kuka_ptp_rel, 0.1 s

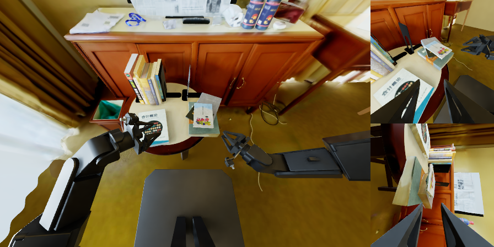R joints -48 55 124 -103 51 -43 40, 411 -162 116, 75 64 -17, 14 10 99, 37. L joints -16 -25 3 127 39 -33 -48, 398 144 202, 59 -67 -44, -75 -66 0, 50. Torso joints 175. Base. Camera 218 28 565, 49 -1 -87, 0 -100 1

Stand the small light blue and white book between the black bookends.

R: PTP_REL {A1 2.23, A2 -2.55, A3 -1.44, A4 4.13, A5 0.74, A6 -2.29, A7 0.22}
R: GRIP(47.8)
L: GRIP(50.5)
